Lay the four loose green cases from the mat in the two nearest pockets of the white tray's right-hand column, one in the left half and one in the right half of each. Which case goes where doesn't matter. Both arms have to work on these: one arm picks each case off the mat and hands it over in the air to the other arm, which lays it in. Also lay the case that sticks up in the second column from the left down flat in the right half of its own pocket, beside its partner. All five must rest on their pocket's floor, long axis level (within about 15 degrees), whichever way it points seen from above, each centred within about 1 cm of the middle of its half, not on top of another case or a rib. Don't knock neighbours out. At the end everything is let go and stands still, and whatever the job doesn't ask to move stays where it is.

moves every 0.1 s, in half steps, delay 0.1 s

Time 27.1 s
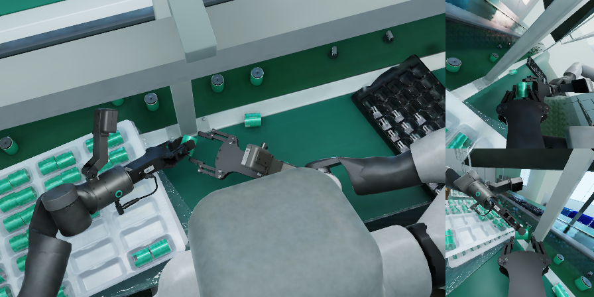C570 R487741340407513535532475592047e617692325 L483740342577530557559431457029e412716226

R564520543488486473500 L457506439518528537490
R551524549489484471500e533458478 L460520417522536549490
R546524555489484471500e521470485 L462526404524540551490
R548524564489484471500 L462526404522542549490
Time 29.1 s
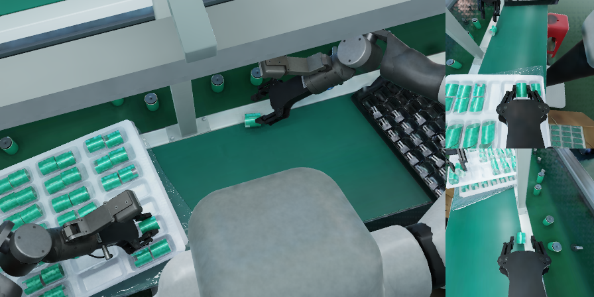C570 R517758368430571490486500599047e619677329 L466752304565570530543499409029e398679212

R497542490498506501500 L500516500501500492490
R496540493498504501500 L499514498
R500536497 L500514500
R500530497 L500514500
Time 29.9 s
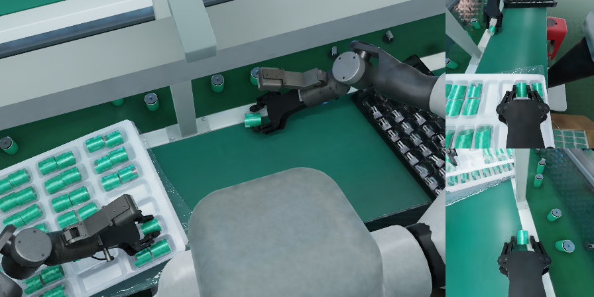C570 R517769366429570492490501600043e618681330 L466756304568567530542498409029e397678215

R500500500500500500474 L498500501502500499514
R500500500500500500474 L498500501502500499513
R500500500500500500484 L500500500500500500509
R500500500500500500488
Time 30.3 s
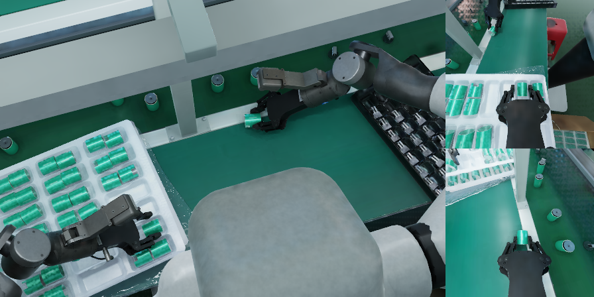C570 R517769366429570492490501600030e618680330 L466756304568566531542498409040e397678214

R499468498503500500488 L495488497
R496438495504498502488 L491476495
R463426465519478505490 L490454510494490489500
R433434431534460506490 L492440522485482479500
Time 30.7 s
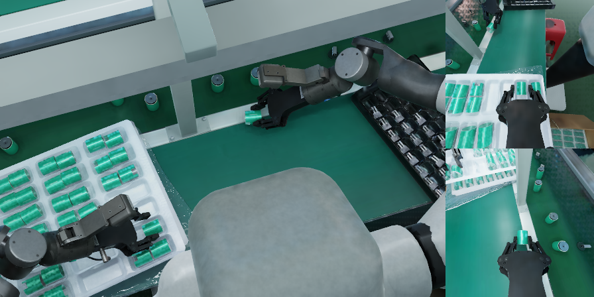C570 R514760364430571493484494599030e619678329 L465751304570565530544494411040e398679212

R416446408540450511490 L497452534481478474500
R412456404543448511490e482514512 L503468541479476471500
R413462401542446510490e473522520 L506478539477476469500
R410460401540446511490 L506482539477476469500
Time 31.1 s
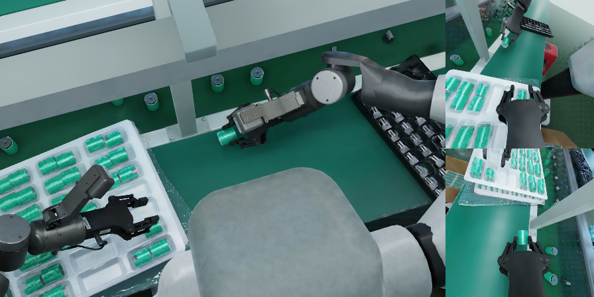C570 R499751348429569489455467583030e617677331 L466743310577554533554472420040e397679214

R413462401542448510490 L508484538477478469500
R414462402542448510490 L509486536477480472500
R432470421532458507490 L519494536485484482500e503542513
R449478441525468505490e452512524 L530502533490490488500e518578500
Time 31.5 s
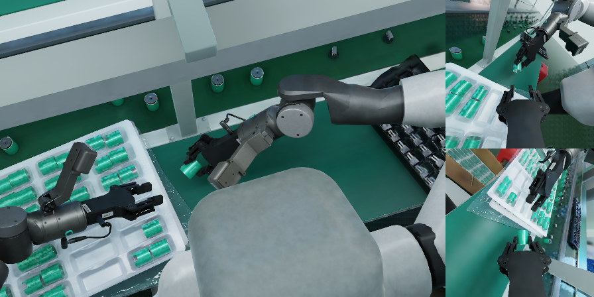C570 R482744329429569483433443548030e607679338 L469740318582543538557448437040e394679221

R476490471514484501490e476514509 L538504531498494491500
R493494488 L536510527
L530508517
L521506513
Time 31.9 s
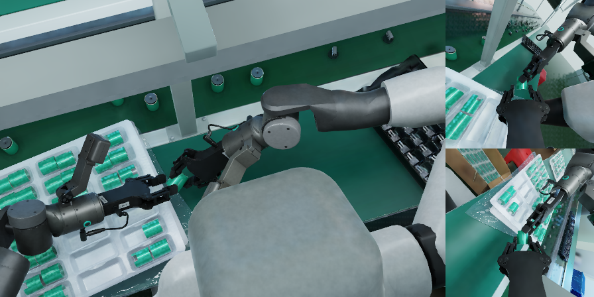C570 R477742323430569482430438535030e602681341 L475742323582541540557443440040e398692222

L509504508
hold
hold
hold
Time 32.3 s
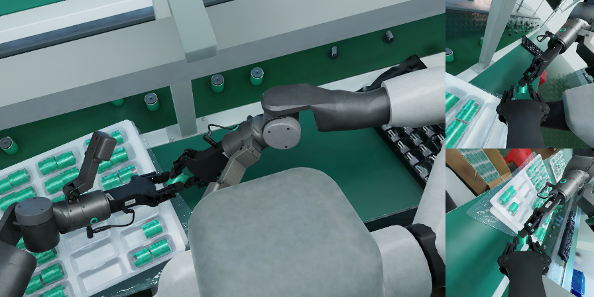C570 R477742323430569482430438535030e602681341 L477742324582540540557444440040e399696223

hold
L502498499500500500477
L503498497500500500477
L502498499500500500486
L499498498500500500490
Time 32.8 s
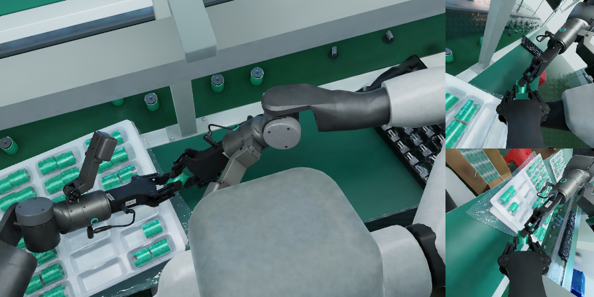C570 R477742323430569482430438535030e602681341 L478742324582540540557443440029e399696223

L499498498500500500490
L500500500500500500490
hold
hold
R498500501500500500514
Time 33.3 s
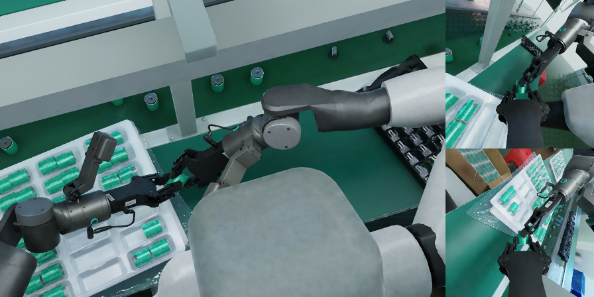C570 R477742323430569482430438535030e602681341 L478742323582540540557443440029e399695223

R498500501500500500513
R500500500500500500510 L500500500
L500500500
R524480504 L477494485504504505490
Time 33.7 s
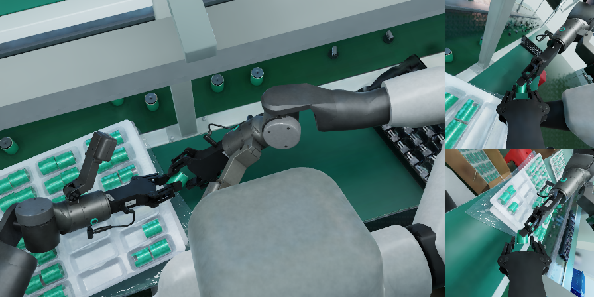C570 R477742324430569482430438536041e603680340 L478742323582540540557443440029e399694223

R547460510 L456490472505506509490
R584458526 L450500461509512521490
R608464533 L459512454513520528490
R598480533e588486424 L470516455512520527490
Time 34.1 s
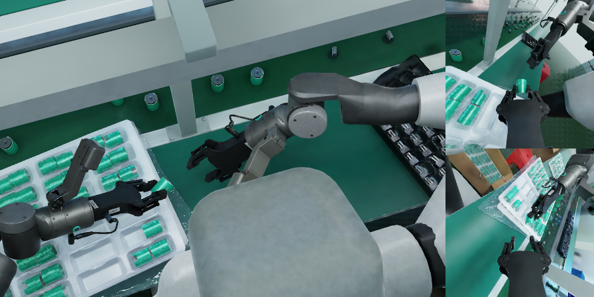C570 R490736327430569481429438535041e613676334 L469741318581546538558454433029e395682221

R574488524e561496436 L478518461509518524490
R539496509 L471516459512518527490e528532443
R511498504 L463516453517522533490
L456516450521524535490
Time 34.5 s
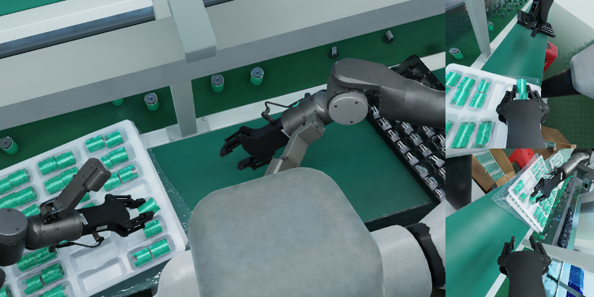C570 R503734331430569482430438536041e625674324 L462746308573562529553477418029e398678214

L455522446521526537490
L468526459516518528490
L480530473510512518490
L492518484504506507490
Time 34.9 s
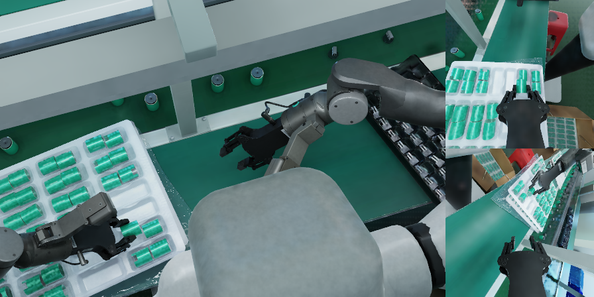C570 R503733331430569482430438536041e625674324 L454752299562573528543498410029e403681205

L499504493
hold
hold
hold
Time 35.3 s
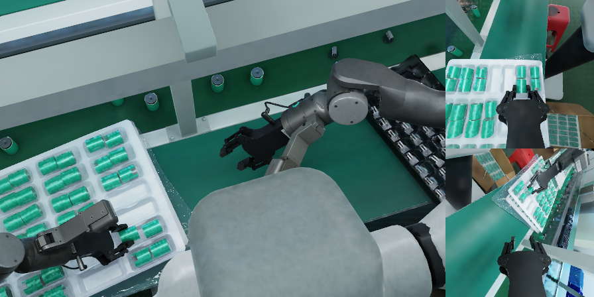C570 R503733331430569482430438535041e625674324 L454752299562574527543498410029e404681204

L504506502503502495490
L508514504505500491490
L504522502502498493490
L503520500
L501512502
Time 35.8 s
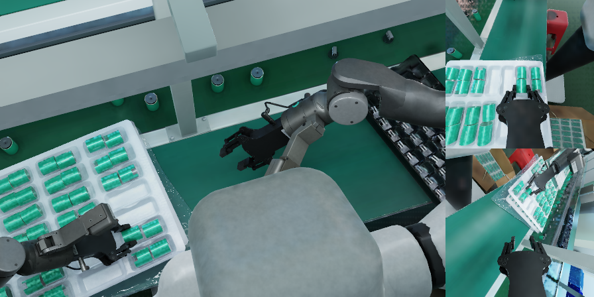C570 R503733331430569482430438535041e625674324 L455755299565570529542498409029e403681204

hold
hold
hold
hold
L500500500500500500514
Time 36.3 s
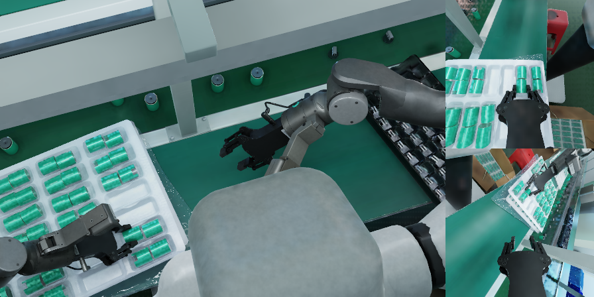C570 R503733331430569482430438535041e625674324 L455756299565570529542498409029e403681205

L500500500500500500511
L500500500500500500507
hold
L491476495
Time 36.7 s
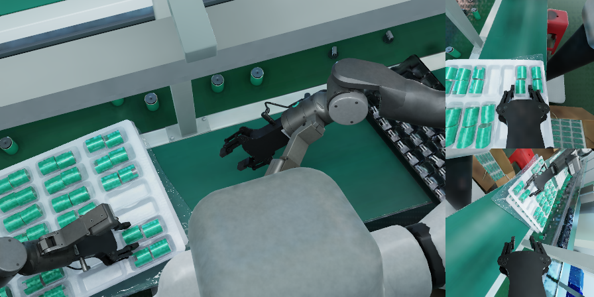C570 R503733331430569482430438535041e625674324 L455756299565570529542498409039e404681204

L481454490
L448446475
L421448461
L422464466
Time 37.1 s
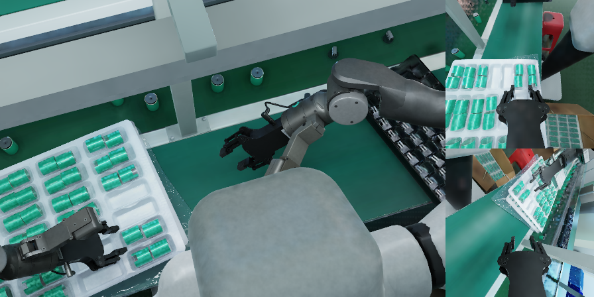C570 R503733331430569482430438535041e625674324 L448747295566570528541497409039e408682199

L437478474e513476479
L466490484e501474492
L487502490
hold
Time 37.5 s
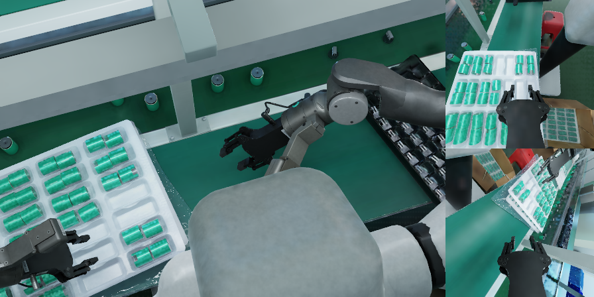C570 R503733331430569482430438535041e625674324 L438743290565570529542498409039e412680194

hold
hold
hold
hold
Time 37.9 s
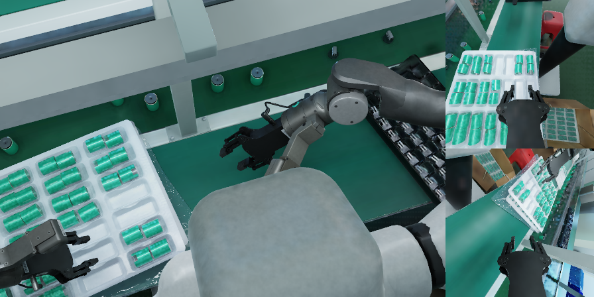C570 R503733331430569482430438535041e625674324 L438743290565570529542498409039e412679194

hold
hold
hold
hold
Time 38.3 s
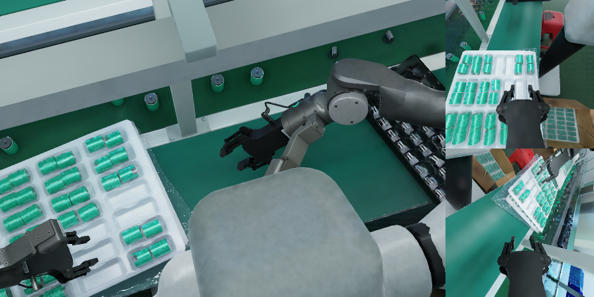C570 R503733331430569482430438535041e625674324 L438743290565570529542498409039e412679194

hold
hold
hold
hold
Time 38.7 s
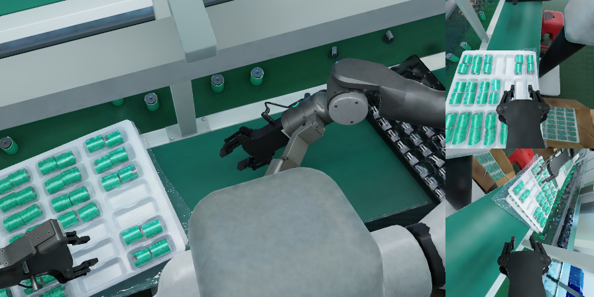C570 R503733331430569482430438535041e625674324 L438743290565570529542498409039e412679194

done
